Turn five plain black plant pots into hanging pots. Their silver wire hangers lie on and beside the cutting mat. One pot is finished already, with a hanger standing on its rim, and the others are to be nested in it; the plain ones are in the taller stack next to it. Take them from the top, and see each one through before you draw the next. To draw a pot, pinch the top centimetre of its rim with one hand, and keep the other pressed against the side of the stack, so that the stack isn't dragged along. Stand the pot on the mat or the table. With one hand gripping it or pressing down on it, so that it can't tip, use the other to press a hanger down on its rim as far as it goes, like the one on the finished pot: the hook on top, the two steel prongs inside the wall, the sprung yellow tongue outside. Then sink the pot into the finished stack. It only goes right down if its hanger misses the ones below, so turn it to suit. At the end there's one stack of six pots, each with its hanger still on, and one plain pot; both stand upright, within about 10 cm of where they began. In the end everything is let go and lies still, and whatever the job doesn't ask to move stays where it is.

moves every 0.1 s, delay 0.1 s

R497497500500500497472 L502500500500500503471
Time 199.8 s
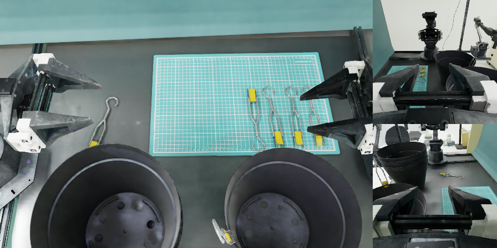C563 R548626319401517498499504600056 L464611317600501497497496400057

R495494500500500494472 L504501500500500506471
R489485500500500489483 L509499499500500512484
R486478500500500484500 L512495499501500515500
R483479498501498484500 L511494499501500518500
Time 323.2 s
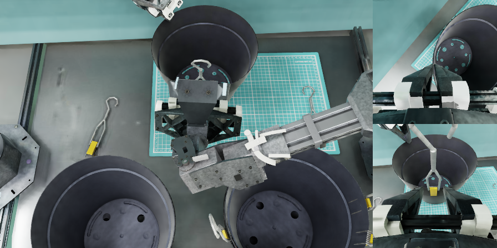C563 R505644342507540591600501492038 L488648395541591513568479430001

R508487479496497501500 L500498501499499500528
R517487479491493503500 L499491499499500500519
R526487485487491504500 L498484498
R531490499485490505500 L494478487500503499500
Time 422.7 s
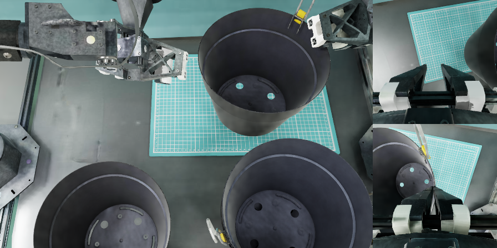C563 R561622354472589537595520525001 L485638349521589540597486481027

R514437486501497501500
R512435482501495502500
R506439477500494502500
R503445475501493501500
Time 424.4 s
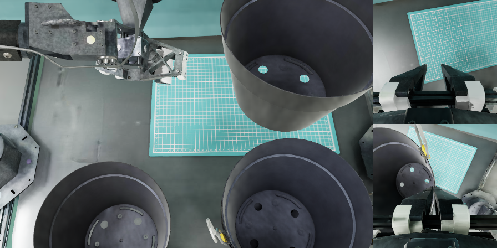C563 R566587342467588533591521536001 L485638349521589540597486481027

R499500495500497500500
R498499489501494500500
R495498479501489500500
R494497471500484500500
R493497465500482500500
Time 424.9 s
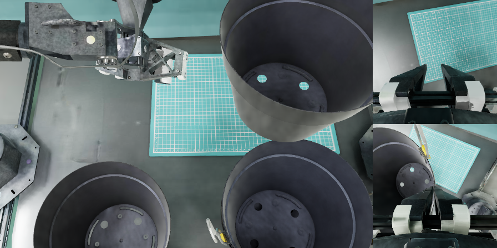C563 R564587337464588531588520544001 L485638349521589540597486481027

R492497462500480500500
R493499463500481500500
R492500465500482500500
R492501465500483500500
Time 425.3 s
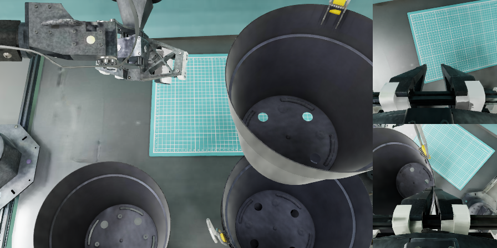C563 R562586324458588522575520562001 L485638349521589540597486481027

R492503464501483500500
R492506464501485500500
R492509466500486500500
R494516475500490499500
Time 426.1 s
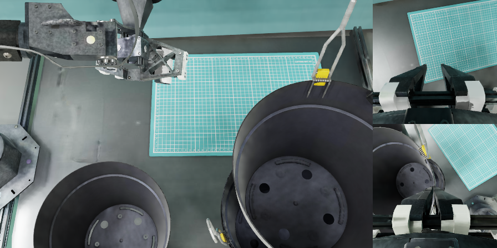C563 R557592306454588511556519581001 L485638349521589540597486481027

R502536500501500499500
R502537501
R502538500
R502536501501501499500
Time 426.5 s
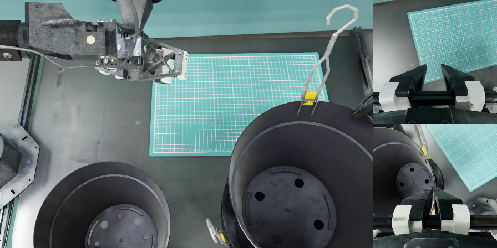C563 R557606306454588512555518581001 L485638349521589540597486481027

R502535501
R502532501
R503530501
R503528501
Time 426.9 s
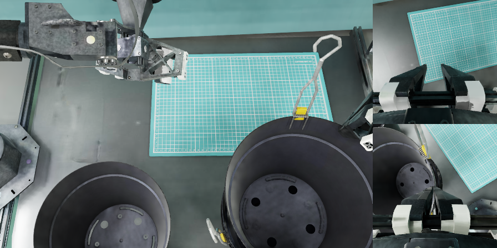C563 R557617306455588513556517581001 L485638349521589540597486481027

R502526502
R502517501
R502514502
R502514502
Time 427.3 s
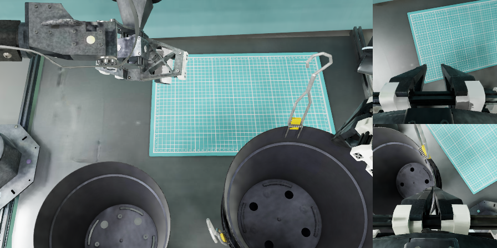C563 R557624306455588512556517581001 L485638349521589540597486481027

R503512502
R503512502
R503511502
R502511502
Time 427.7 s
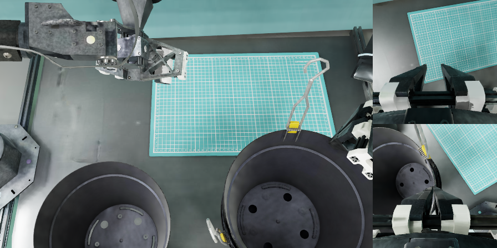C563 R557627306454588512556518581001 L485638349521589540597486481027

R502511502
R502512502
R502511502
R502509502
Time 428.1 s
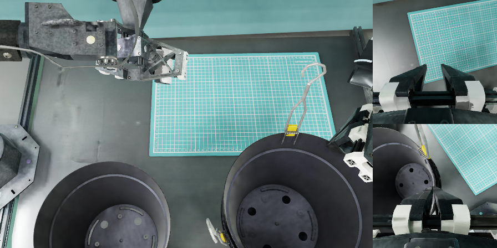C563 R557629306454588512556518581001 L485638349521589540597486481027

R503508502
R503507502
R503506503
R502505503
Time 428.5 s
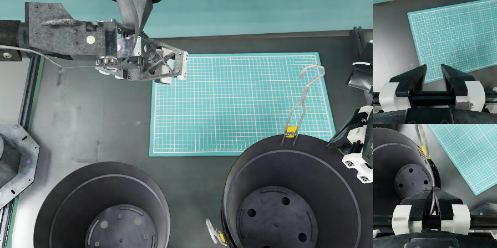C563 R557631306454588512556518581001 L485638349521589540597486481027

R502505502
R502505502
R502505501
R502504502
R502502502
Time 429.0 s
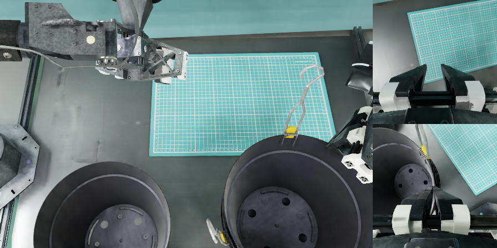C563 R557631306454588512556518581001 L485638349521589540597486481027

R502501501
R501502501
hold
hold
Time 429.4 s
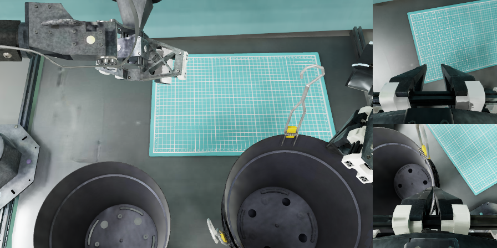C563 R557632306455588512556517581001 L485638349521589540597486481027

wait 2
R500500500500499500528
R500499500500499500528
R500495501500500500519
R500491501
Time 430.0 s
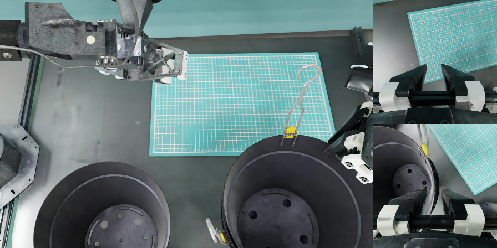C563 R558632306455589513556517581026 L485638349521589540597486481027

R502481504
R504471506
R508461513
R512457517
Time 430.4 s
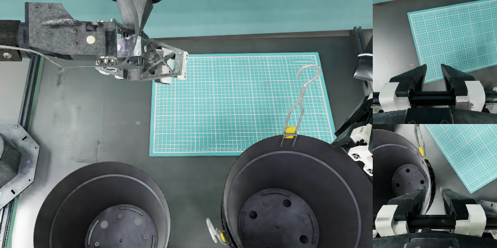C563 R560627309456589513556515582027 L485638349521589540597486481027

R511463516
R509471513
R503483505
R500489501
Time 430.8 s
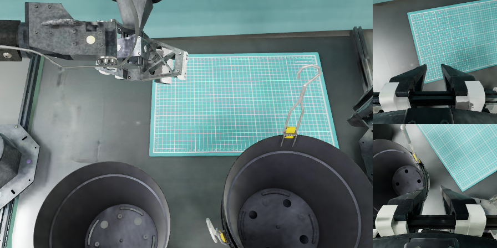C563 R564617314456589513556516581027 L485638349521589540597486481027

R498494499
R498494499
R498494499
R498495499
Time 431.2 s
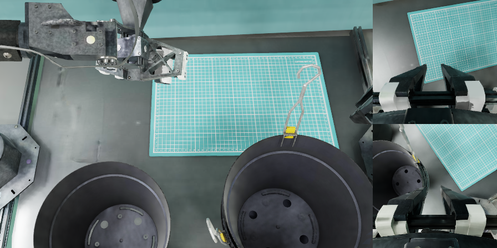C563 R564616314456589513556516581027 L485638349521589540597486481027

R498496499
R498497499
R499499499
R499500500
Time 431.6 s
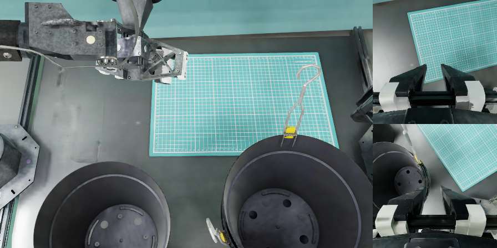C563 R564615314455588513556517581027 L485638349521589540597486481027

hold
hold
hold
hold
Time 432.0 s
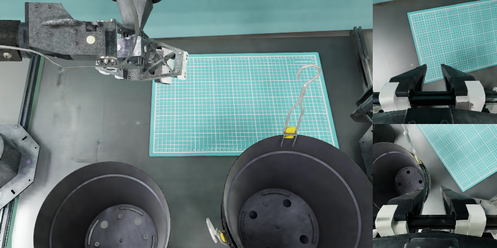C563 R564615314455588512556517581027 L485638349521589540597486481027

hold
hold
hold
hold
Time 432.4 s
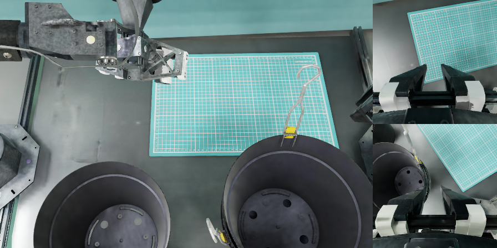C563 R564615314455588512556517581027 L485638349521589540597486481027

hold
hold
hold
hold
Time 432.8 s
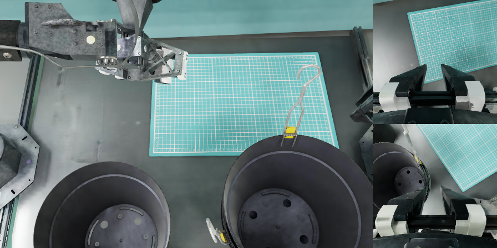C563 R563615314455588512556517581027 L485638349521589540597486481027

done
